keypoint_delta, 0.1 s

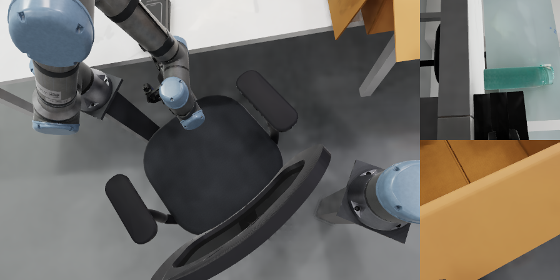R 479 420 375, 20 89 40, 91 -2 -42, 88. L -373 810 576, -48 0 88, 0 -100 0, 13. Camera 833, -20 94 28, 98 21 0

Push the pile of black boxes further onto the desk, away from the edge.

L502480485499496501499505501
